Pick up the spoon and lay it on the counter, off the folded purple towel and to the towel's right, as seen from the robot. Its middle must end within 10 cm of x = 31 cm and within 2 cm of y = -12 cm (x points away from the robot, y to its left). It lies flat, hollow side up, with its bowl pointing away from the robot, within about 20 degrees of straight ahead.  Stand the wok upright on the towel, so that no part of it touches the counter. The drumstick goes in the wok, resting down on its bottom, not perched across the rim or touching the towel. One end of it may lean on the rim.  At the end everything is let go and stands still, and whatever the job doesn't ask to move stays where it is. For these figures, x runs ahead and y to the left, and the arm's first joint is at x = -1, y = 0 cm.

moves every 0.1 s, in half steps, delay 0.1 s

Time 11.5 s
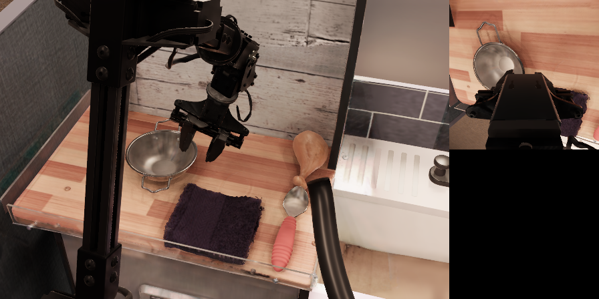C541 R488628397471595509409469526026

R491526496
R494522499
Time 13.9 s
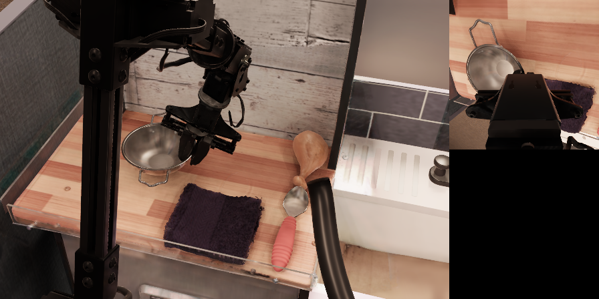C541 R488626390469595506408469524006

R551496449502506498495
R547498448
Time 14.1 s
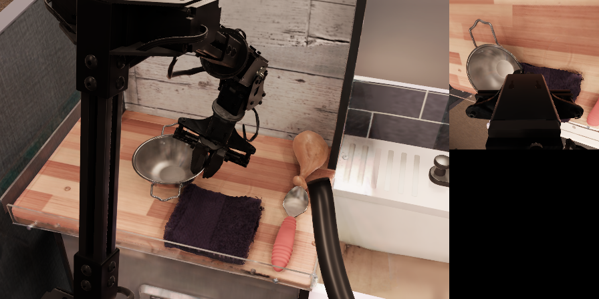C541 R493625385470595506408469524006

R543498447
R538498451500504500495
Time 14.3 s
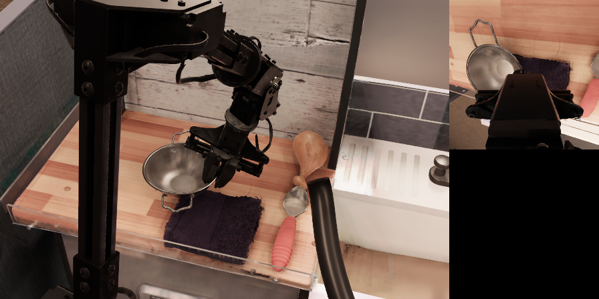C541 R496625380470595506408469524006

R531498467
R526506475
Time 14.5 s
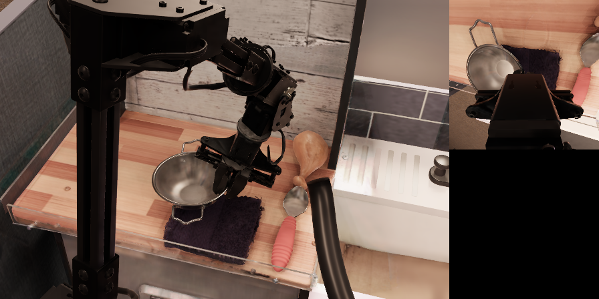C541 R499625377470595507408470525006

R521512476
R521514476
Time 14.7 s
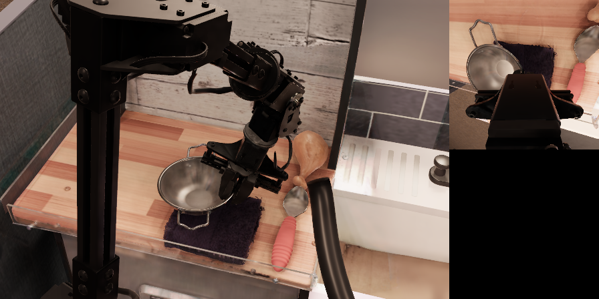C541 R500626374470595506408469525006

R520512482
R517510485
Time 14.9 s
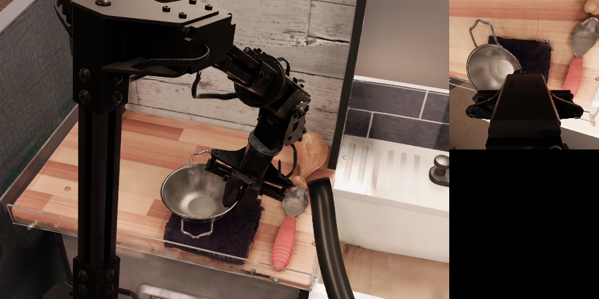C541 R502626373470595507408469525006

R517510485
R513510488
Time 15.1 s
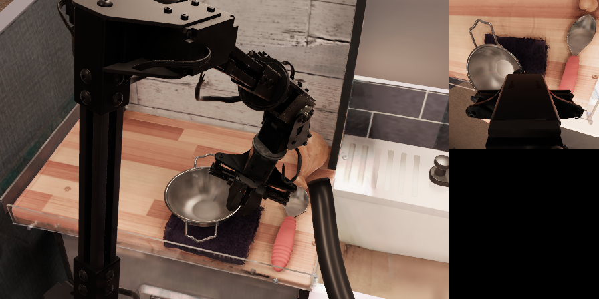C541 R502627372470595507408469525006

R509514494
R507518497500504500495
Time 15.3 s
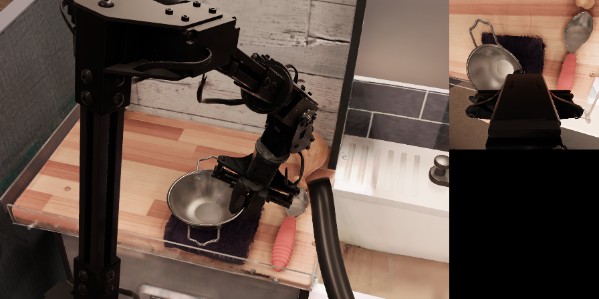C541 R503627372470595507408470525006

R505516497
R505512495500502502521
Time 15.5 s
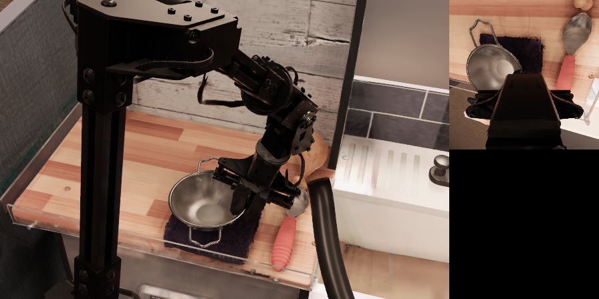C541 R503628371471595507408470525008

R505508497500502500521
R505508497500502500515
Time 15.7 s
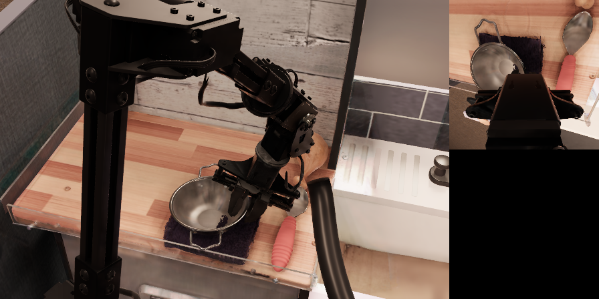C541 R503628371471595507408470525024

R505508497
R505506497
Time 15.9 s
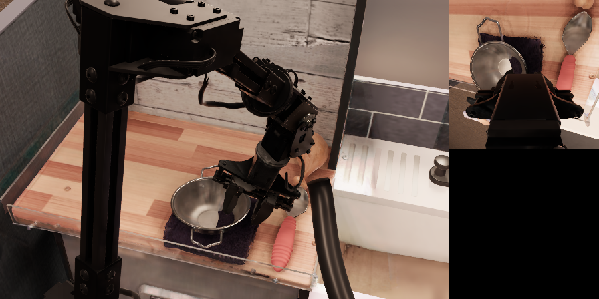C541 R503629371471595507408470525026

R505504497
R503504496
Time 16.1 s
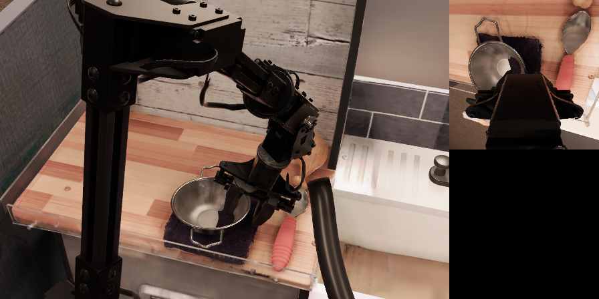C541 R503629371471595507408470526026

hold
hold
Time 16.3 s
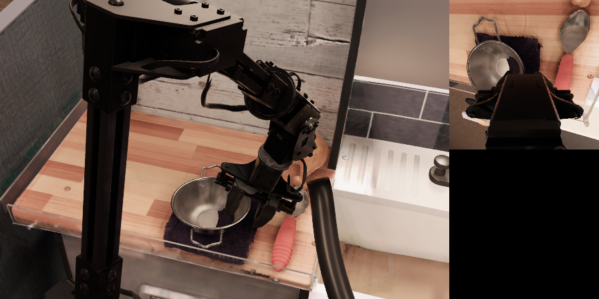C541 R504629371471595507408470526026

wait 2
R515472505500502498500
R530444512499502494500
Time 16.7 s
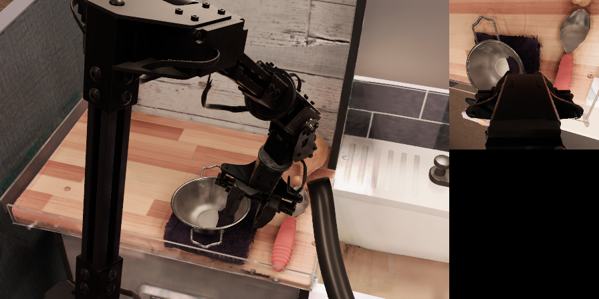C541 R505627371470595506408470526026

R542462535497506485506
R546488554498508477506
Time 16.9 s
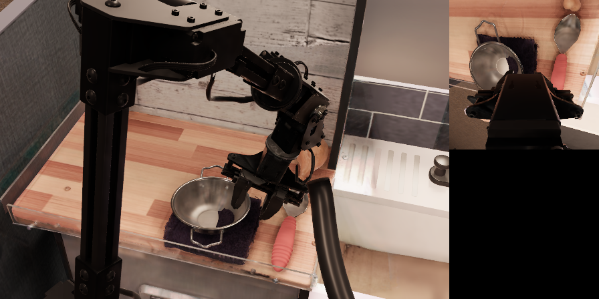C541 R509624374475597507408474529028

R536506554496506481500
R530514553493506482505
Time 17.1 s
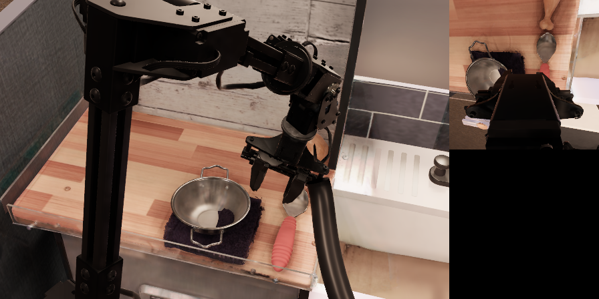C541 R514624378482598507408480535031

R526512552493504482505
R521510547495502485500
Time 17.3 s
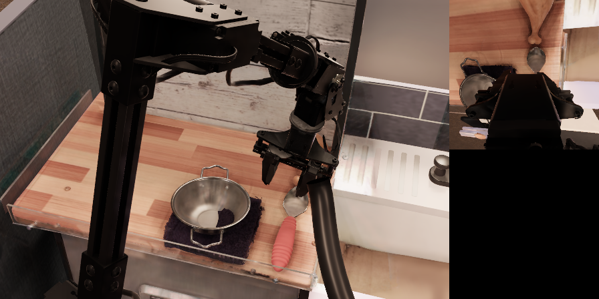C541 R519626383489599504409488539035

R516508540496502487500
R505504527497500493500
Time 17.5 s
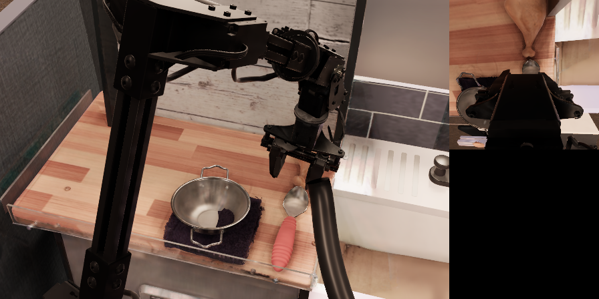C541 R521626385492600503409491540035

R503502525497500493500
R505502524497500493500
